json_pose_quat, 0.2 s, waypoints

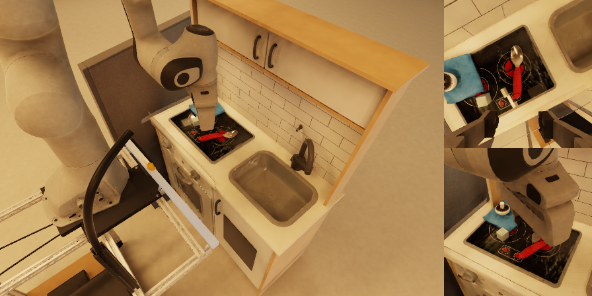R 343 -11 110, -4 1 -100, -47 -88 0, 48. Camera -4 -538 687, 41 51 -76, 78 -63 0
{"arm": {"position": [0.343, -0.011, 0.110], "rotation": [0.003, -0.970, 0.244, 0.019], "gripper": 0.048}}

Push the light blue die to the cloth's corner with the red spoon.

{"arm": {"position": [0.344, -0.011, 0.111], "rotation": [0.002, -0.970, 0.242, 0.019], "gripper": 0.050}}
